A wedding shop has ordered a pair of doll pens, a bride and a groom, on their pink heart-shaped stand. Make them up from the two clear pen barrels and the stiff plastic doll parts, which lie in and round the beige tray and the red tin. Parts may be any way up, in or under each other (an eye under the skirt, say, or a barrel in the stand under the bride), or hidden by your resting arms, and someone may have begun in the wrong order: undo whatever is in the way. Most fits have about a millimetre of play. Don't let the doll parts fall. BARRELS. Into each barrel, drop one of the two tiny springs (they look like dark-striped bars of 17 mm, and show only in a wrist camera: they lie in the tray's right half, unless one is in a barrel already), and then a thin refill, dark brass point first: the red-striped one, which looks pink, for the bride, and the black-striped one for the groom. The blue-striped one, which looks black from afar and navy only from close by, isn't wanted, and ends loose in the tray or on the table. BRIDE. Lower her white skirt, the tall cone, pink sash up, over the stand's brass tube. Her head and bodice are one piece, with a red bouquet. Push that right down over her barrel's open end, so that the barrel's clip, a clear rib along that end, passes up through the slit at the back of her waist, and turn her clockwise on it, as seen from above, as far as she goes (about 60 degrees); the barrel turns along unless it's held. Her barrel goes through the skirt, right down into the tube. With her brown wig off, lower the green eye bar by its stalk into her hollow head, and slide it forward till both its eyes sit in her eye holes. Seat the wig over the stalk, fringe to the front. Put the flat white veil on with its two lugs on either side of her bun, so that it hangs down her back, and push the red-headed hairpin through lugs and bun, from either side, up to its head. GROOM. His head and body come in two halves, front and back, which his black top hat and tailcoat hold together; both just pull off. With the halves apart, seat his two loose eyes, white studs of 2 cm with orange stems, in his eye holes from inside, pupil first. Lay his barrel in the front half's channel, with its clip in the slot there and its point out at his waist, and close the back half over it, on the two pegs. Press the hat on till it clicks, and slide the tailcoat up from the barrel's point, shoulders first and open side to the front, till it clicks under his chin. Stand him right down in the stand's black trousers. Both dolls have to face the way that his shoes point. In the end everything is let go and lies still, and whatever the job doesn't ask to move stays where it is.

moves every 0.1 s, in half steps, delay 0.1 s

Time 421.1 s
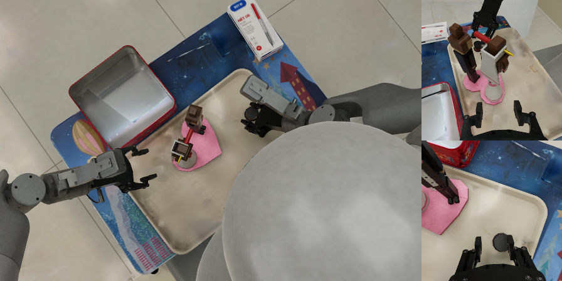C581 R518796314447580527547501588038e618694302 L464774284577557528534500406048e417681210

R510498511496502491500
R509500508496504491500
R511500509496504491500
R509500508496502491500
R502498508
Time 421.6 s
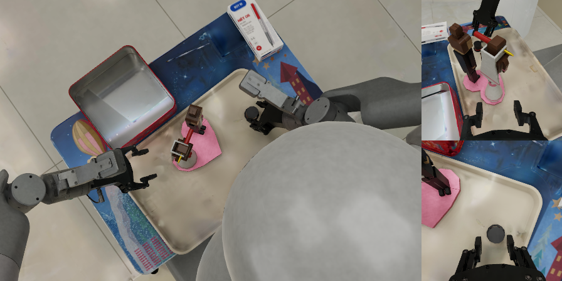C581 R522797316456586525549500587038e618694303 L464774284577557528534500406048e417681210

R497496505
hold
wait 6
R496518502499496502500
R493532503499494502500
R495534504500494500500
